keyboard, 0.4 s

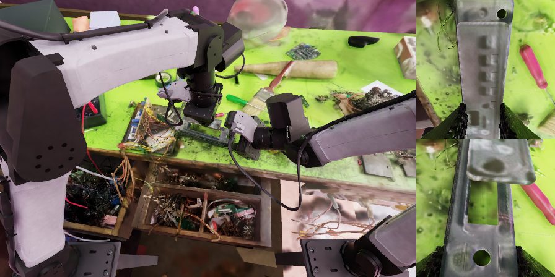R 63 515 300, -70 61 36, 31 -20 93, 55. L -4 451 320, 6 100 5, 31 -7 95, 28. Camera 536, 0 87 50, 100 0 0

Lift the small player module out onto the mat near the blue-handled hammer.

R> x6 L> a1 w1 x7
